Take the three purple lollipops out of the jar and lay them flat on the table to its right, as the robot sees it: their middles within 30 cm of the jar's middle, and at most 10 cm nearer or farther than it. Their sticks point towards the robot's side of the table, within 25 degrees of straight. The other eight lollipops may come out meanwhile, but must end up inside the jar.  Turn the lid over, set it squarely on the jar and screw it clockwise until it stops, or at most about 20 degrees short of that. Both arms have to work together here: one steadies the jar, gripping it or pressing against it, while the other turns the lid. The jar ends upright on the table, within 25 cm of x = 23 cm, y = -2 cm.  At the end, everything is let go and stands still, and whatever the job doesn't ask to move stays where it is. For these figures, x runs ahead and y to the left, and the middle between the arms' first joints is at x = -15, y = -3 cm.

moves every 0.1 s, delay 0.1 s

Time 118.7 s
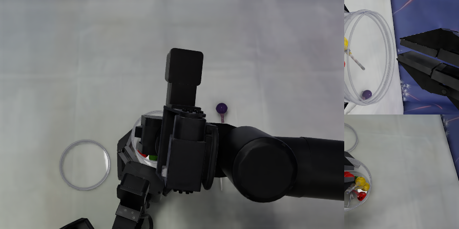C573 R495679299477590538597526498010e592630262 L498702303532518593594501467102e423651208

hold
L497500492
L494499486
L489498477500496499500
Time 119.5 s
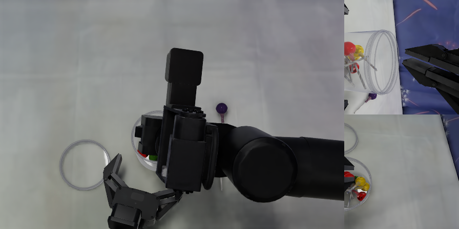C573 R495679299477590538597526498010e592630262 L492700292523519596597500477107e419649200

L478495484487487500500
L479496489485487500500
L479494493485488501500
L480495492486488501500
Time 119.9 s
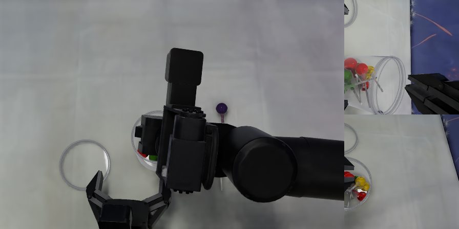C573 R495679299477590538597526498010e592630262 L483699286504537593600499496107e414646194

L476495494487487500500e497495487
L474497494487487499500e499496487
L468499497492486499460
L465501499496486500460
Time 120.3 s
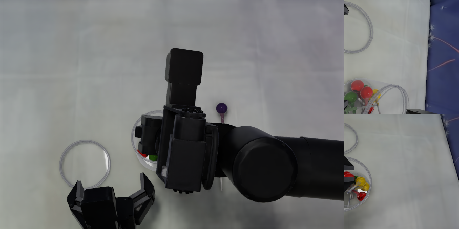C573 R495679299477590538597526498010e592630262 L473698283487554583599499515103e413644190

L468504499497488500460
L471503500498489499460
L473503500498489499460
L476503500498491500466
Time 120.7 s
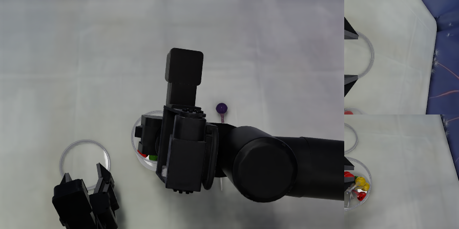C573 R495679299477590538597526498010e592630262 L460699282474558577595499532045e412642188

L481503500498493500482
L484502500499494500493e505500491
L487502500499495500500e506501491
L490502499499496500500
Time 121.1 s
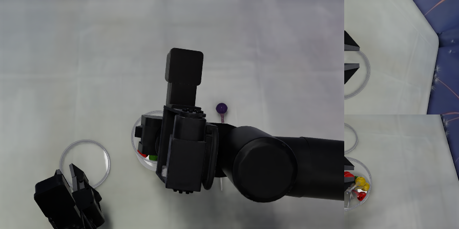C573 R495679299477590538597526498010e592630262 L453700282466559573591500542019e412642186

L492501500499497500500
L493501500499497499500
L493501500500497499500
L493501500500497500500
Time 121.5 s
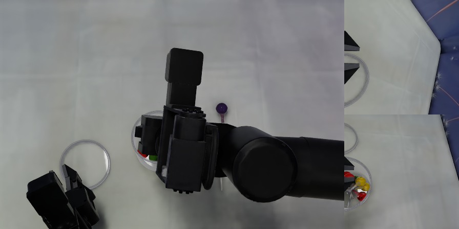C573 R495679299477590538597526498010e592630262 L449700282464560571589500546019e413642184

L493502500499497500500
L496501500e506501494
L498501500e506501494
hold
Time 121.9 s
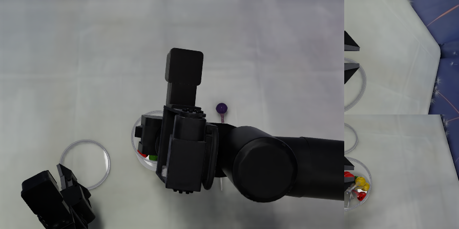C573 R495679299477590538597526498010e592630262 L447701282462560570588500548019e413642184

hold
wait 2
L500507502
L499514504
L499519506
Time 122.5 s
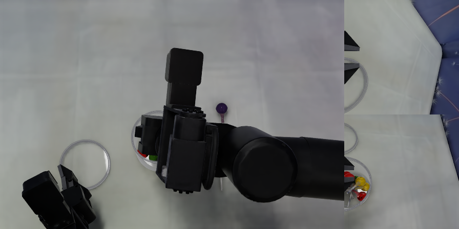C573 R495679299477590538597526498010e592630262 L447703282462561570588500548019e415642183

L499520506
L499513504
L499507502
L500506502
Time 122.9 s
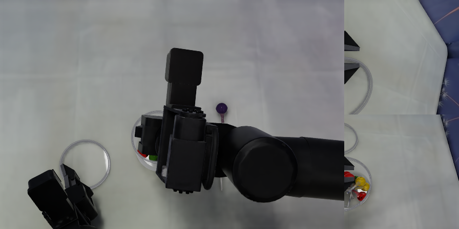C573 R495679299477590538597526498010e592630262 L447709284462561570588500548019e418644184

L501504501500500500482
L501501501501500500482
L500501500500500500491
hold
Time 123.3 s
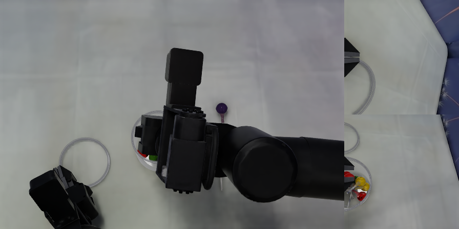C573 R495679299477590538597526498010e592630262 L447710284462560570588500548002e418645184

hold
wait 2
L500500500
L500493500
L500485500
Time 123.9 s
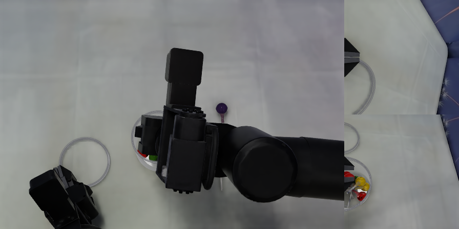C573 R495679299477590538597526498010e592630262 L447710284462561569588500548002e418645184

L500481501
L499482501e498497495
L499490500e501498495
L499495500
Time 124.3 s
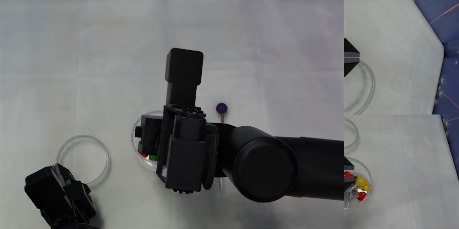C573 R495679299477590538597526498010e592630262 L447704284462561570588500548002e416644184

hold
L500498501
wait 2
R498499500500497503540 L502496502501499497499
R497498501501494506540 L505494502502498493499
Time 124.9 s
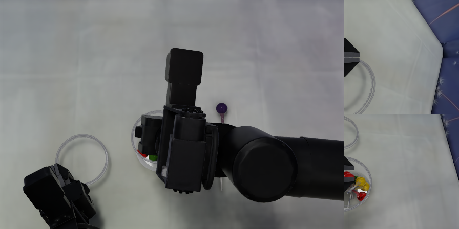C573 R495679299476590537596526499016e593630262 L447704284462561570588500548002e416643183

R496496503502491509540 L510491504503497487499
R495496503502488511540 L513489504503496483499
R496495504502487512540 L513486505503495482499
R496495504502488512540 L512486504503495482499
